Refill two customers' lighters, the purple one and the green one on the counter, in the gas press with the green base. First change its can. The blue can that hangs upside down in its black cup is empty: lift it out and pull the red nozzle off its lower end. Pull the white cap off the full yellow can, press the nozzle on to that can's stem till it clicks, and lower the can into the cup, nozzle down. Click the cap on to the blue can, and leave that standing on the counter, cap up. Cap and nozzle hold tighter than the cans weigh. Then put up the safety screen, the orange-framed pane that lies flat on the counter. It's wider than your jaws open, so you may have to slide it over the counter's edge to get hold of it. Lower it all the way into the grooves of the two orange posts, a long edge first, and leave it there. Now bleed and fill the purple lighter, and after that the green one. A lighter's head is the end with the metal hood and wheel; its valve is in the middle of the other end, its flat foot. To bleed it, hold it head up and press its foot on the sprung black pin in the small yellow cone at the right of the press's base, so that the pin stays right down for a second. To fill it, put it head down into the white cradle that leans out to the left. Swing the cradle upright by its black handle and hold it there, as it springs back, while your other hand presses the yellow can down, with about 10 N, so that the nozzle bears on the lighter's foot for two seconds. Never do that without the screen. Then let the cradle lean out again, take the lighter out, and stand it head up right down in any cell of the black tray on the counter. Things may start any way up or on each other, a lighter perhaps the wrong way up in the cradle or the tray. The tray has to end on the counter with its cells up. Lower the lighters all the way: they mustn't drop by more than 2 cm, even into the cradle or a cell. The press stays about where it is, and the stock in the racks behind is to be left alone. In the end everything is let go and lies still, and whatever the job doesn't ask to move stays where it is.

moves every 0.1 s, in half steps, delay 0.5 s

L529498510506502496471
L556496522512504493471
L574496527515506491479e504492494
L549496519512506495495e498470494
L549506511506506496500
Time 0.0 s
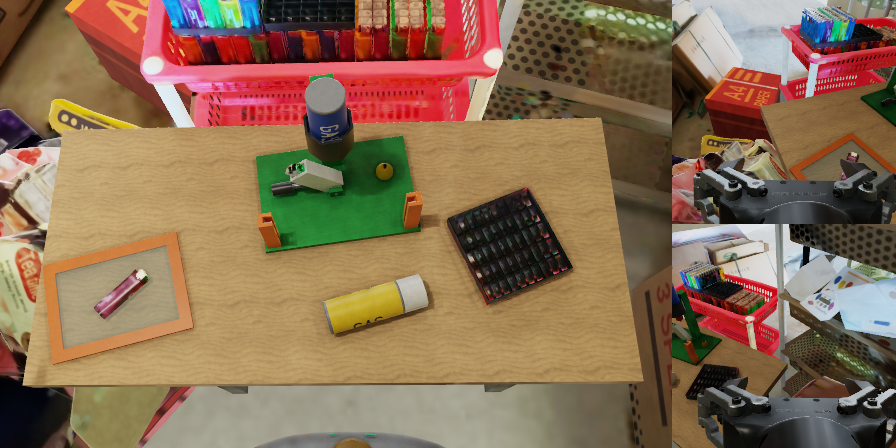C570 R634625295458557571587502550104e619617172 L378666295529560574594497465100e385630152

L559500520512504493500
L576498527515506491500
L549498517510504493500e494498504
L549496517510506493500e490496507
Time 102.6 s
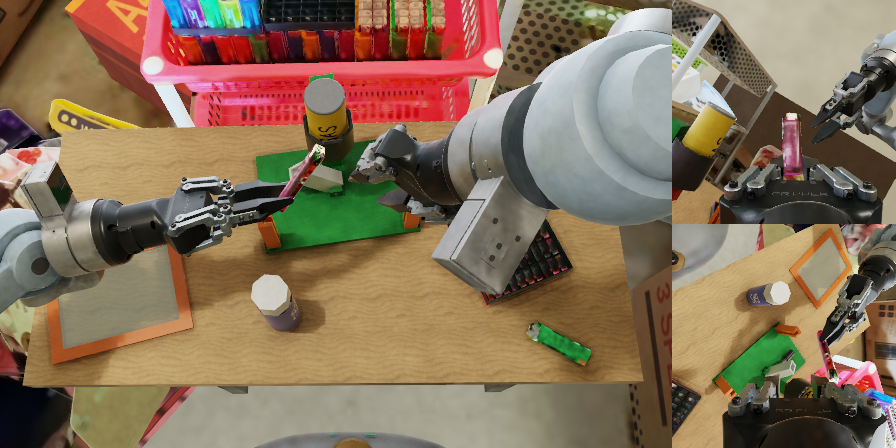C570 R498638313458586528423450539034e615593265 L482649316598487515506449414021e356633236

R485514511
R488516507
R491518511
R490520507e496492502
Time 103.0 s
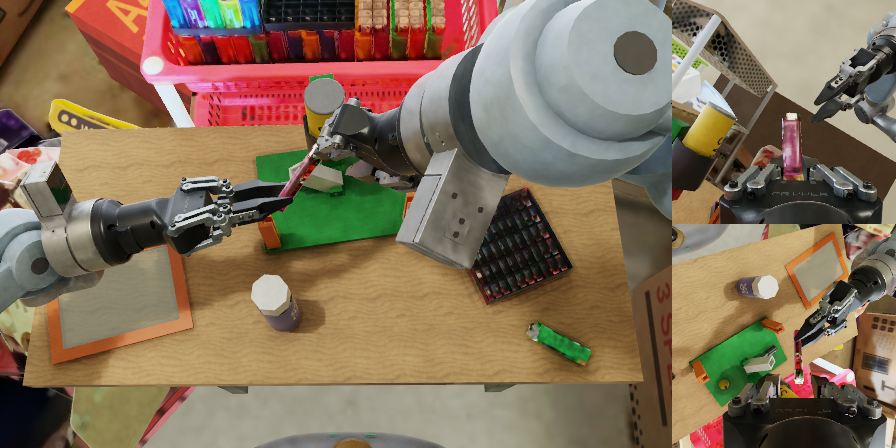C570 R490635317458586529417451526034e609587271 L482649316598487515506449414021e356633236

R492516507e496490498
R496510506
R496508506
R494508506
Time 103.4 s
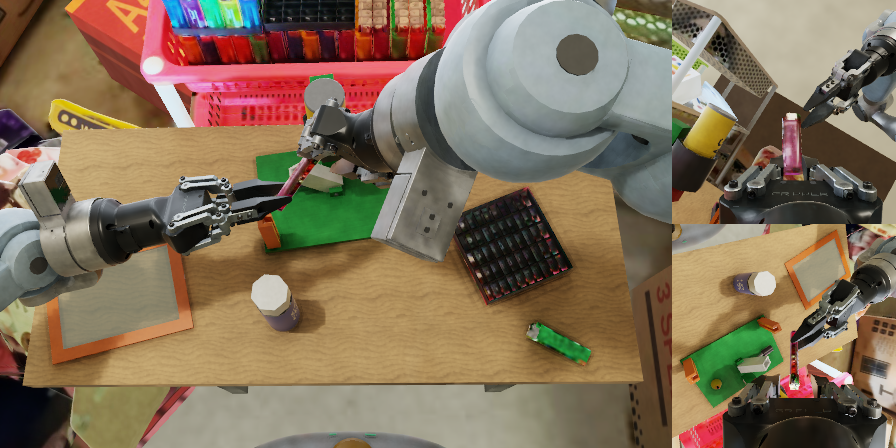C570 R487639319458586529416451525034e607587273 L482649316598487515506450414021e356633236

R494510504
R494510504
R496508504
R498504502
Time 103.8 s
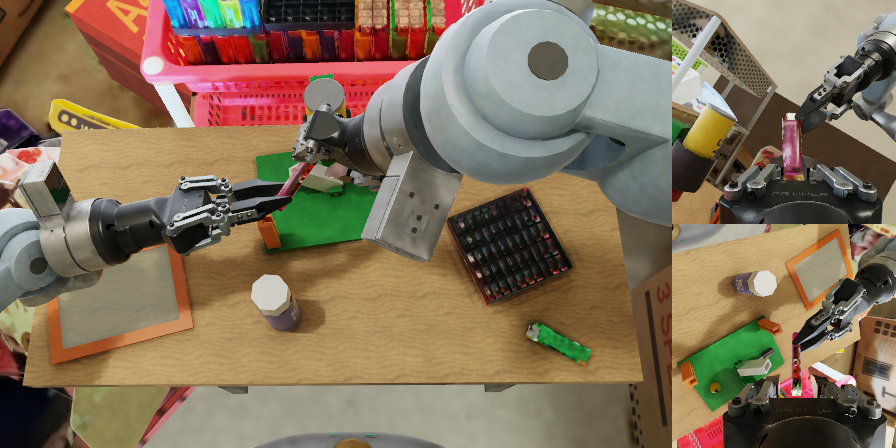C570 R486641320458586529416451525034e606586274 L482649316598486515506450414021e356633236

hold
hold
hold
R500500502500500502465
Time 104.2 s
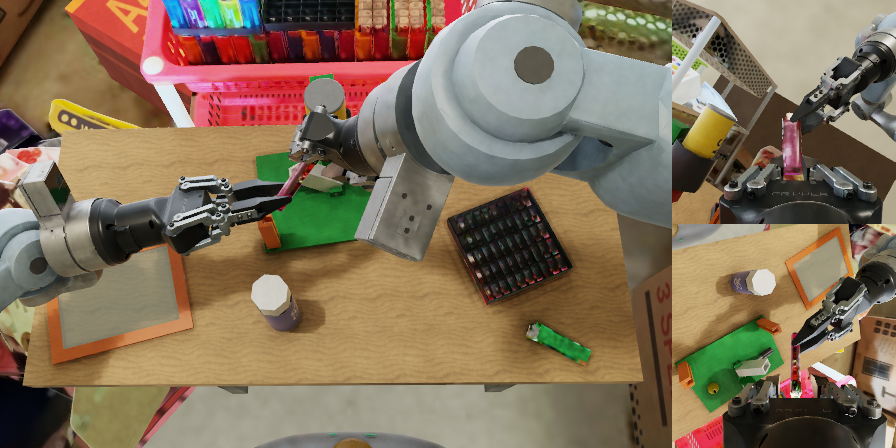C570 R485643320458586529416451525034e605586275 L482649316598486515506450414021e356633236

R500500502500500502465
R502500502500500500477
R500500500500500500491
R500500500500500500491
R500500500500500500491
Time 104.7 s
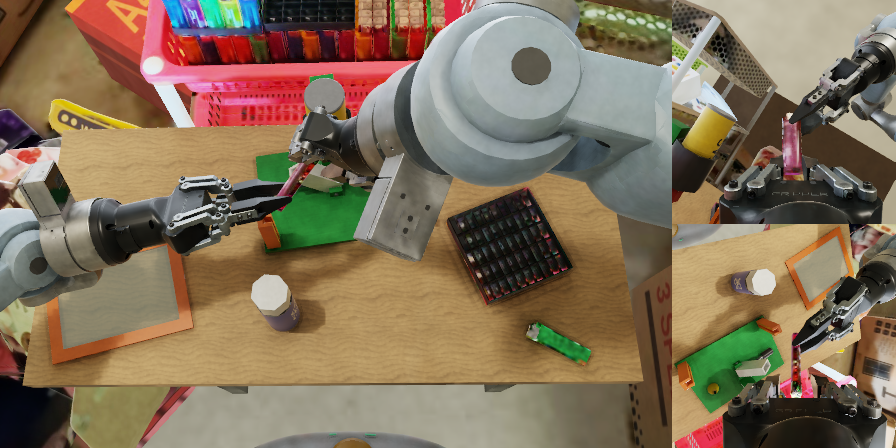C570 R485643320458586529417451525016e605587275 L482649316598486515506450414021e356633236

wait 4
L500500500500500500535
L500500500500500500535
L500500500500500500529
L500500500500500500511
hold
hold
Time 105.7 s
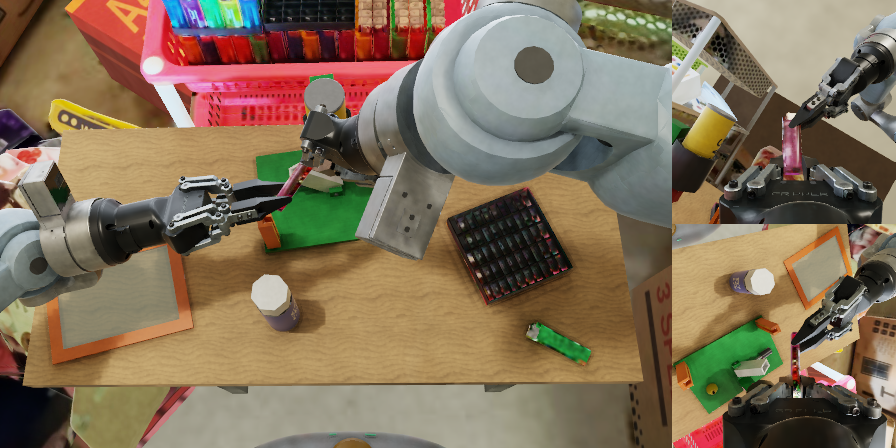C570 R485643320458586529417451525009e605587275 L482649316598486515506450414025e356633236

hold
hold
R510492497 L472506496500500502500
R520482495504498498491 L441514494
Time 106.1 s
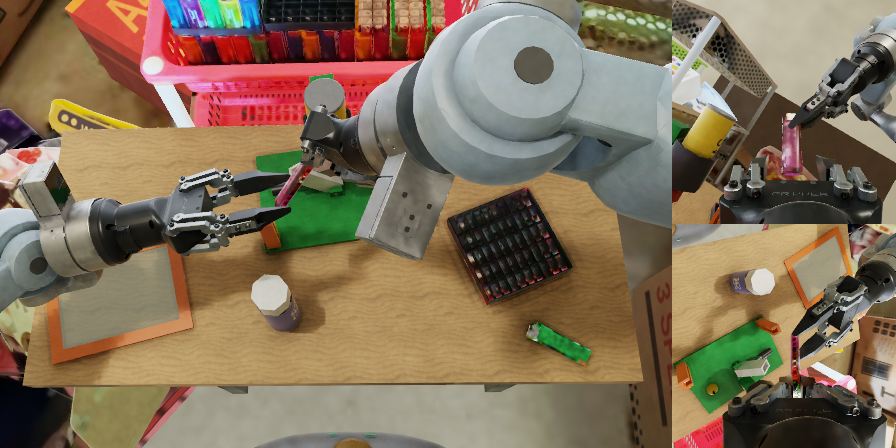C570 R485643320458586529417451525009e606587274 L482649316598486515506450414054e355632235

R524474496506496498491 L428522499500498504500
R530494504510490493491 L436536502501500514500
R539516513515486491491 L440548506503502522500
R543528513515486489491 L442548508505502522500
R543532511515486489491 L443548510505502522500
R541532511515486489491 L443550510504502524500
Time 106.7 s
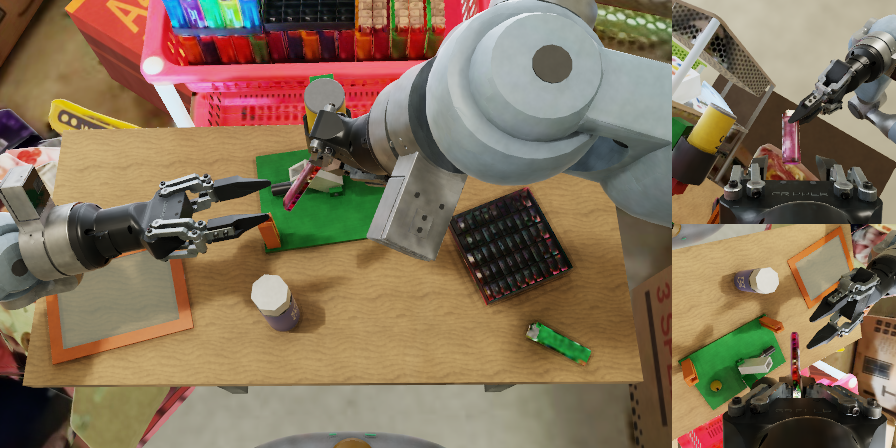C570 R488640320458586530416451523010e608587272 L473650314598487514506450413054e354629232

R541532509513486489491 L443550510504502524500
R541532511515484489491 L443548510506502524500
R543532513515484491491 L443548510506502524500
R541534509513486491491 L443548510506500524500
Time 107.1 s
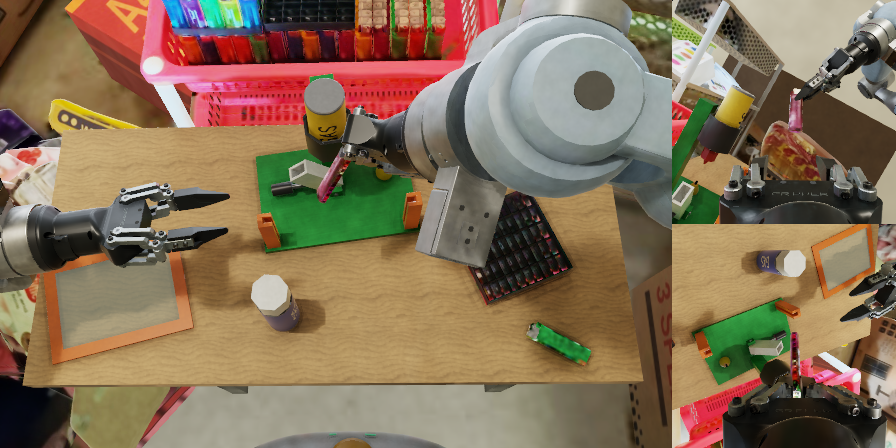C570 R498644324462585537410457506010e613590267 L461661314599504511511455412054e353625229

R541532509513486489491 L443548510506500524500
R541532509515484489491 L442548508506502524500e500506494
R541532509515486491491 L442546508505502522500e500508496
R541534507513486489491 L444548508505502522500
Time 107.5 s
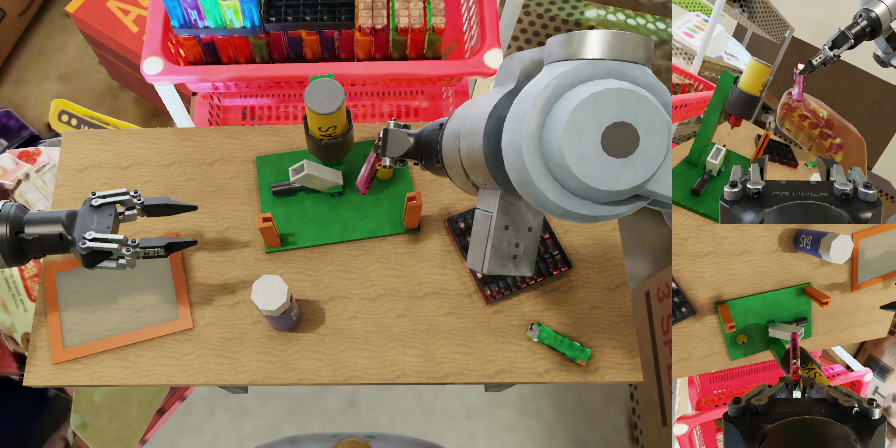C570 R505649327464583543407463493010e618594261 L451670315598518509516459410054e353623228

R539534510513486489491 L444552506503502522500
R539532511513486491491 L444546508505502522500
R541534509513484489491 L445546510506502524500
R541534509513486489491 L444546508505502522500
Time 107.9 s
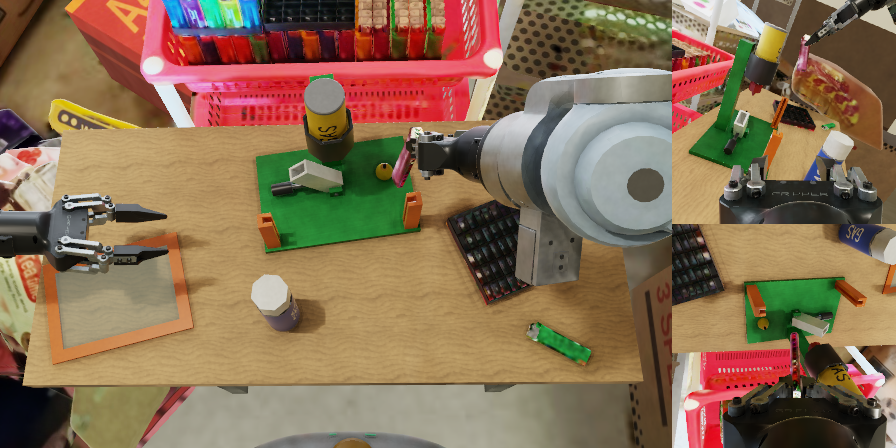C570 R515655330466580550406474477010e623600253 L438681316593536508521467408054e353623227

R536532506511488491491 L448542505505502520500
R524524500508492495491 L466528504503502514500
R518518501506494496491 L472520506503500510500
R518518503506492496491 L472522506503500512500
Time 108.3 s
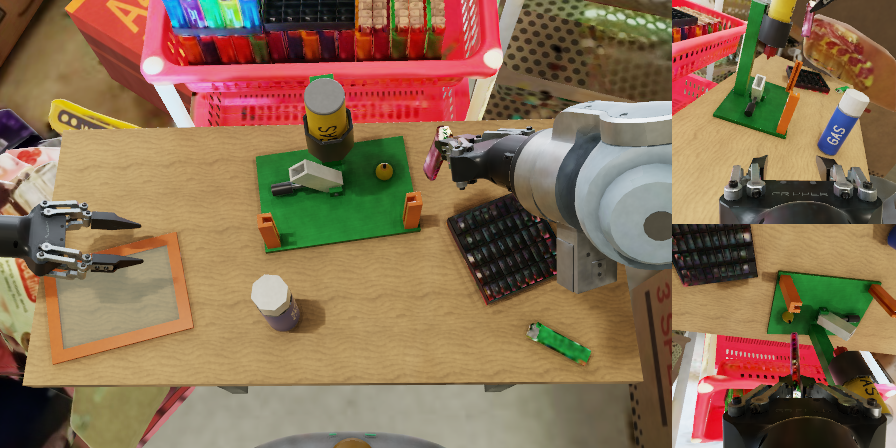C570 R523661334466576556408486464009e627604245 L427692317586551507523474406054e353623226

R518518503506492496491 L472524504503500512500
R518516503504496496491e503494482 L476518506503500508500
R514512501502496498491e503492488 L480516505501500508500
R512506505504498498491 L484512503500500506500
